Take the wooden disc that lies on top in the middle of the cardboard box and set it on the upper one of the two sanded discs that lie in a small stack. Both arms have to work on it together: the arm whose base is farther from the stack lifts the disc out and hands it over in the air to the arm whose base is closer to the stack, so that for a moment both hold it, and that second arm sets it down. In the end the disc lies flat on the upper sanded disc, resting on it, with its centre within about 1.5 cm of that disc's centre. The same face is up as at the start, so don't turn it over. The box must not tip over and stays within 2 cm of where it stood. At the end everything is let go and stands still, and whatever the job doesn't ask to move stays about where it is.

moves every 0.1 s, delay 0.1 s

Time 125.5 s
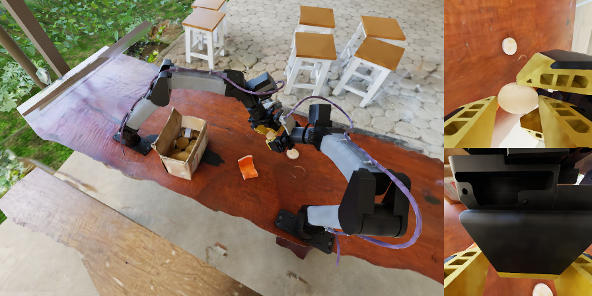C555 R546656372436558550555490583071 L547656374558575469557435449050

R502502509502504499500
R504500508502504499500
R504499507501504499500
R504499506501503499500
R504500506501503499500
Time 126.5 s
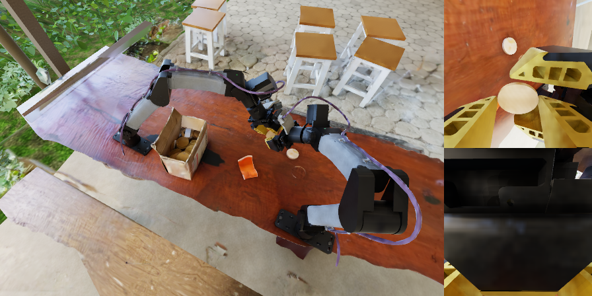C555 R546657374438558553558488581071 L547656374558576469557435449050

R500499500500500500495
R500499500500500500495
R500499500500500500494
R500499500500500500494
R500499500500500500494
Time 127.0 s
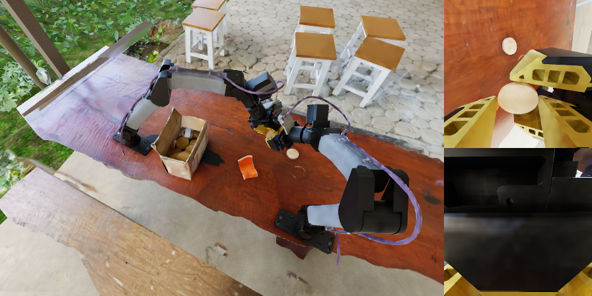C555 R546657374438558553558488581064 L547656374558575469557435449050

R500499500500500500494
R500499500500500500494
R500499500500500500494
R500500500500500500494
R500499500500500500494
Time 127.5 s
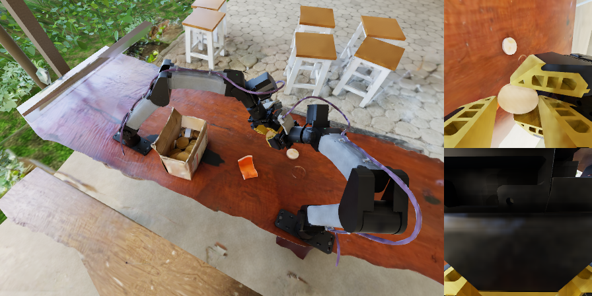C555 R546657374438558553558488581053 L547656374558575469557435449050

R500499500500500500494
R500500500500500500494
R500499500500500500495
R500499500500500500495
R500500500500500500507
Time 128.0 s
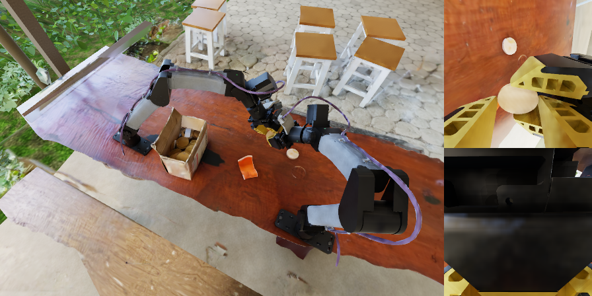C555 R546657374438558553558488581050 L547656374558575469557435449050

hold
hold
hold
L500501501500500500514
L500501500500500500510
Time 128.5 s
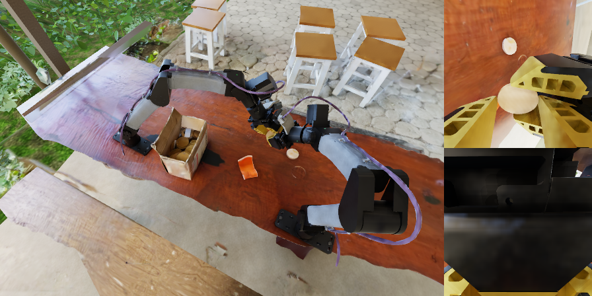C555 R546657374438558553558488581050 L547656374558575469557435449052

L500501500500500500505
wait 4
R501501499 L498499501
R502503499 L496498502
R511504492 L488493508
R518505486 L479488514
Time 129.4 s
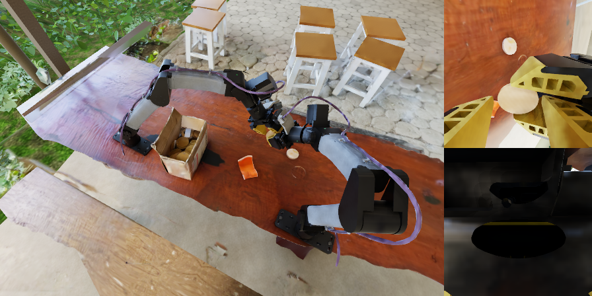C555 R546657374438558553558488581050 L547657374557576469557436449060

R530509480499502501500 L470478522
R538513475498506501500 L458471530
R535513477498507500500 L457475532501499504500
R525515478498506502500 L465471527
R523518480498507503500 L466470517500503498500
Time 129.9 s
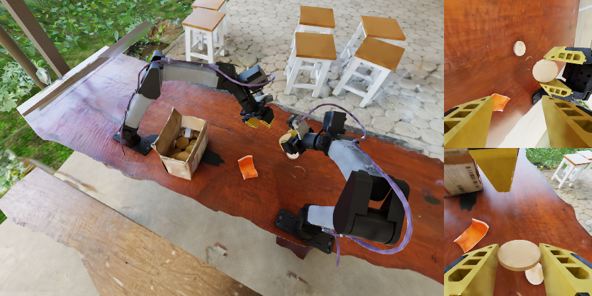C555 R560660370444559558567490574050 L539654383557577471560437451060

R524519482497509504500 L466472512500505498500
R527518484498511504500 L474474504500505497500
R525515486500510504500 L483476502499504497500
R525514487500510504500 L487482498499504497500
R514507492502506502500 L488485496499504498500
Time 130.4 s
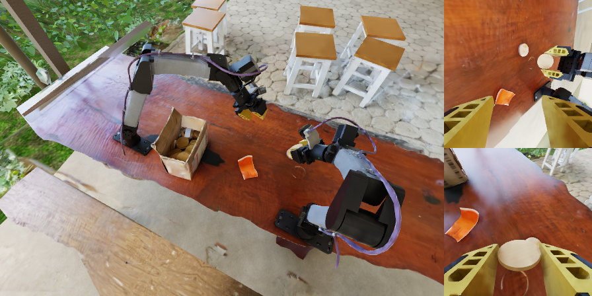C555 R572669364453562563579498561050 L533650387557577472560437450060

R510505495503504502500 L489485496499504498500
R509505495503503502500 L490484497499504497500
R512506494503504502500 L491484497499503497500
R509506495502504502500 L494488499
R505506495502502502500 L497494500
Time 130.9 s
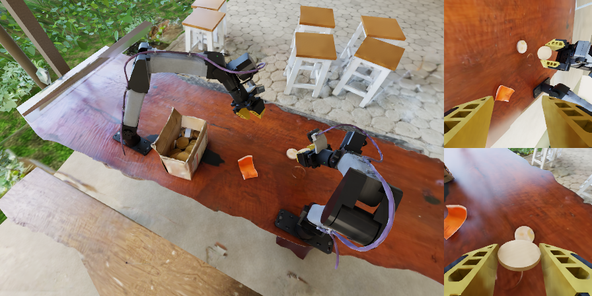C555 R579671362460562568586499552050 L531647386558576469557436449060

R504506495502501503500
R505506496501502503500 L500505500
R503507496501502503500 L500504500
R502507495501501503500 L501503500
R501506495 L501503500
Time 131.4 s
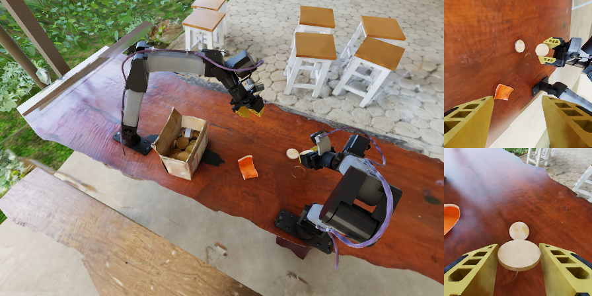C555 R583673362463562570588499547050 L530645386558575469556435449060

R499505496 L501503501
R496503497501498502500 L501503501
R495503497501498503500 L501503501
R495503497501498503500 L501503500
R495503497501498503500 L501503501
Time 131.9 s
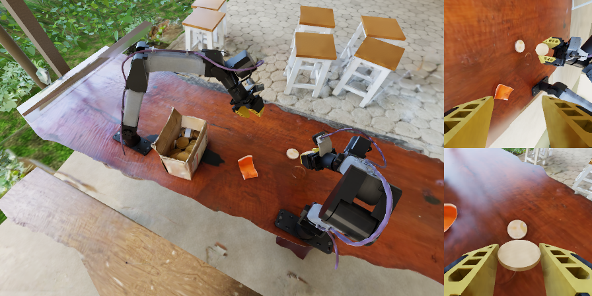C555 R584674361464562570589500546050 L530645386558575469556435449060

R496502498 L501503501
R497501499 L501503500
L501503500
L501503500
L501502501
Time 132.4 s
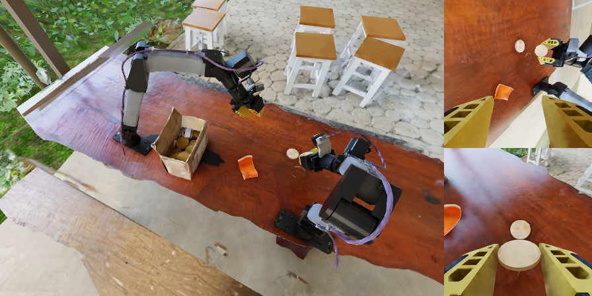C555 R583674361462560570588502547050 L530645386558575469556435449060

L501502500
L501502500
L501502501
L501502500
L501502500
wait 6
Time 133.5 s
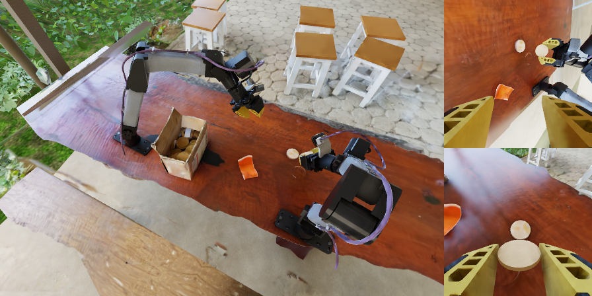C555 R583674361461560570588501547050 L530646386558575469556435449060

hold
hold
R498503505504500501500
R495505511507500503500
R491507522514500507500
R489504530518500509500
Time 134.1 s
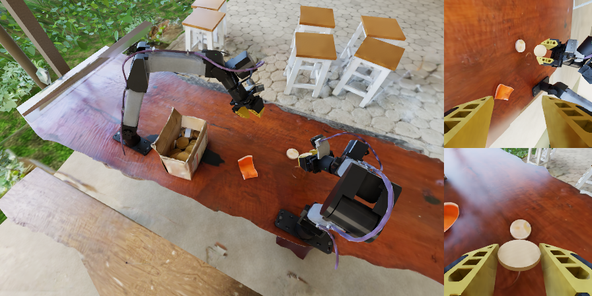C555 R582677361461558572588501547050 L530646386558575469557435449060

R491496529518500508500
R494490530518501505500
R497486530518501503500
R495491527515500503500
R497490520512500503500
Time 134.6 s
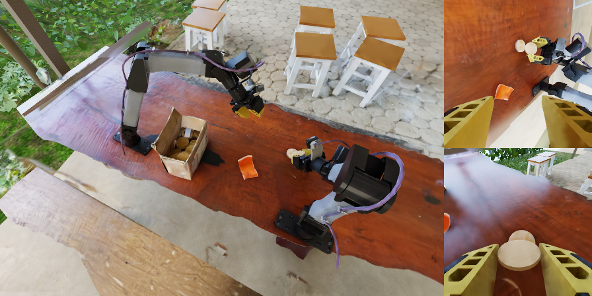C555 R578683368457544579588504547050 L530646386558575469557435449060

R498490517510500501500
R498491513508500500500
R496496511506500501500
R496498507504500501500
R497499507
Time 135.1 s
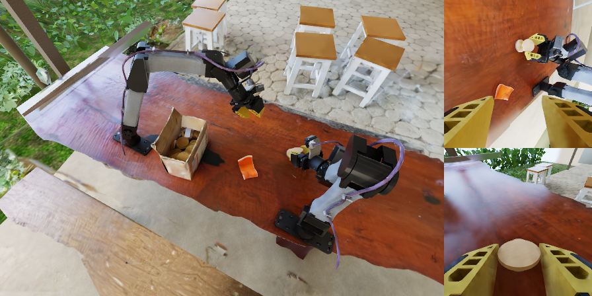C555 R578684372456538582588501547050 L530646386558575469557435449060

R497499508
R497499507
R498499506
R499499506
R499499505
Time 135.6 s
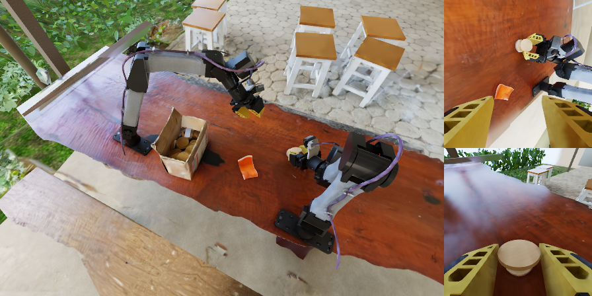C555 R577685373456536582588501547050 L530646386558575469557435449060

R499499504
R499497504
R499498504
R499498504
R500499503
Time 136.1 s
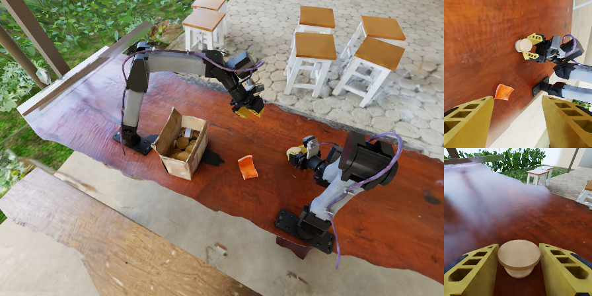C555 R577685374455535582588500548050 L530646386558575469557435449060

R502500503
R502500502
R501500501
hold
hold
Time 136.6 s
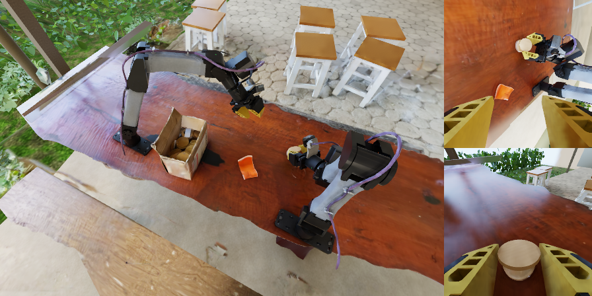C555 R577685374456535583589501547050 L530646386558575469557435449060

hold
R501501501
R502503501
R501504501
R501504501
R502502502
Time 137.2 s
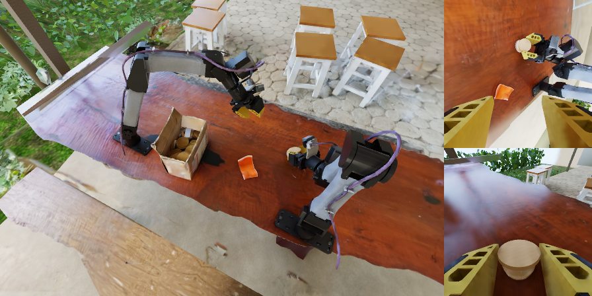C555 R577686374456536582589502546050 L530646386558575469556435449060

R501502501
R501502501
R501501501
R501501501
hold
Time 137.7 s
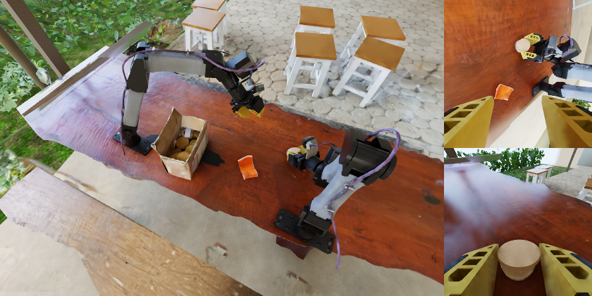C555 R577687375456536583589501546050 L530646386558575469556435449060

hold
hold
R501501500500500500514
R501501500500500500514
R501500500500500500509
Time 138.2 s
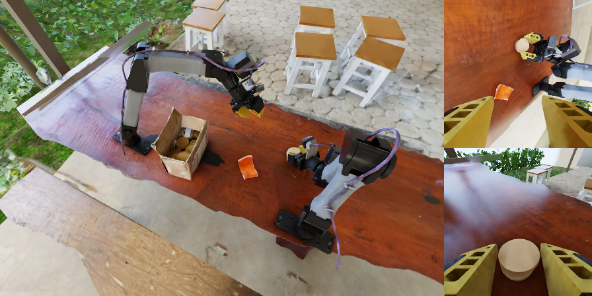C555 R577687375456536583589501546059 L530646386558575469556435449060

hold
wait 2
R500497499
R501493498
R503485493498499499500
R505477488496499498500
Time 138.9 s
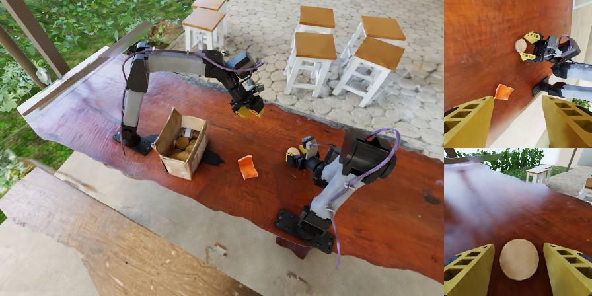C555 R577687374456536582589502546063 L530646386558575469556435449060

R511470479491499494500
R513472471484498493500
R512478462477498493500
R508486454471498495500
R501500458473498499500
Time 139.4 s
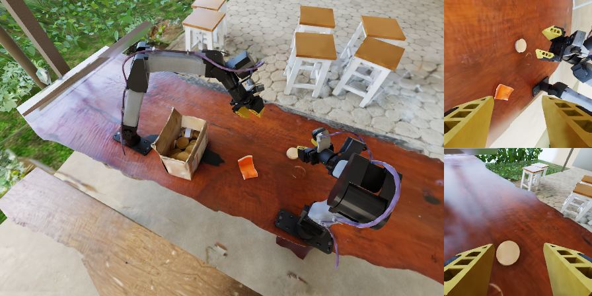C555 R584671371463544582589492545063 L530646386558575469556435449060

R495506466479498501500
R491511474485498502500
R492509482491498502500
R496502489495499500500
R498499493
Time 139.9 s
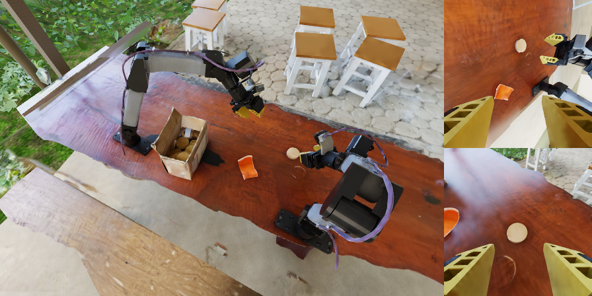C555 R584672363462559571588500547063 L530646386558575469556435449060

R499497494
R500496496
R501496499
R501497500
R501498501
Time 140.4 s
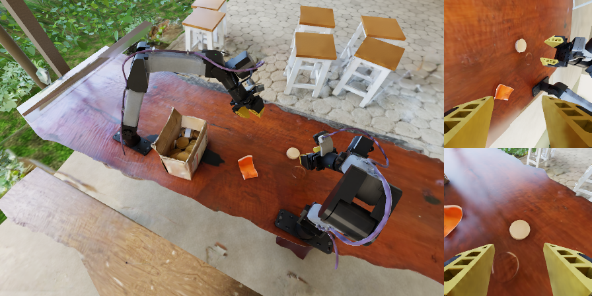C555 R584672361462561570588501547063 L530646386558575469556435449060

hold
hold
hold
hold
hold
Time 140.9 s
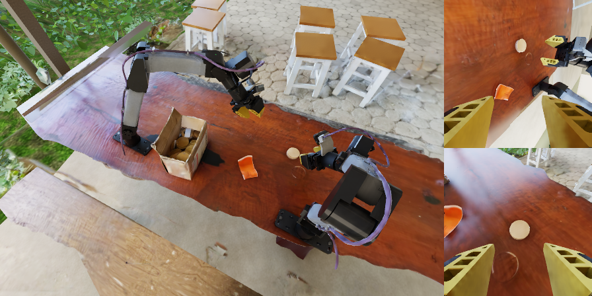C555 R584672361462561570588501547063 L530646386558575469556435449060

hold
hold
hold
hold
hold
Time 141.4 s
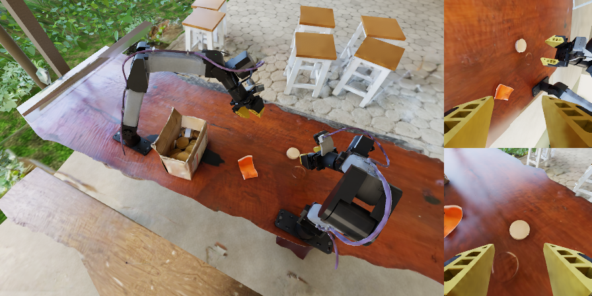C555 R584672361462561570588501547063 L530646386558575469556435449060

hold
hold
hold
hold
hold
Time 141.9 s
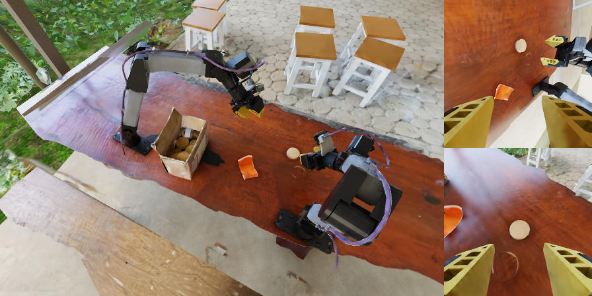C555 R584672361462561570588501547063 L530646386558575469556435449060

done
